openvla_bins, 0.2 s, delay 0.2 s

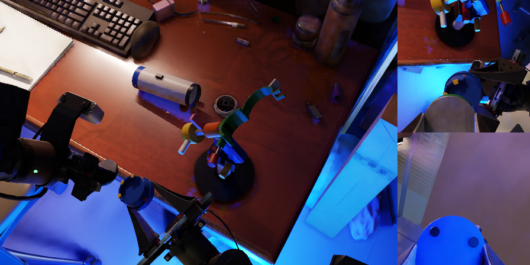R -90 110 714, -70 -70 13, -70 71 8, 56. L -149 58 649, 58 16 80, 74 29 -60, 41. Camera 879, -3 -48 -88

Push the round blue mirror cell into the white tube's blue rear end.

121 125 127 126 120 131 45 128 128 128 128 128 128 0
